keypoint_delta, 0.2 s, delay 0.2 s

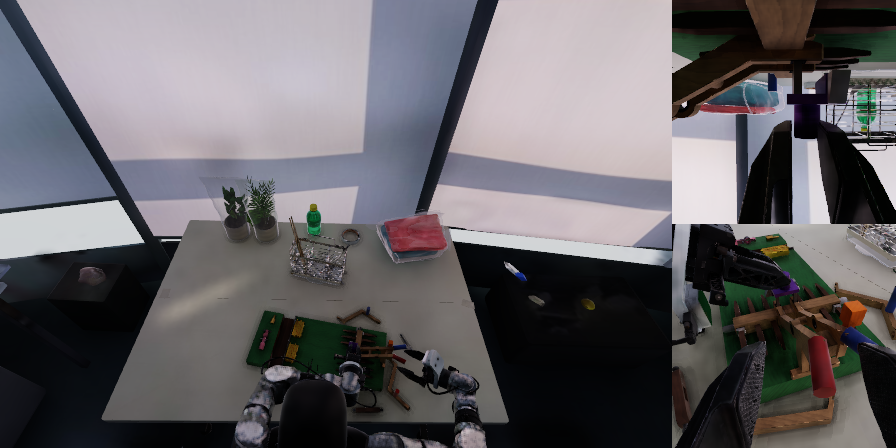R 227 949 351, -83 25 50, 52 1 86, 50. L 85 985 402, 16 48 86, -98 0 18, 14. Camera 1073, 2 73 69, 100 -3 0

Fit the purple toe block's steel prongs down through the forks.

R500500500497500496502500504 L499513500513502496486502501
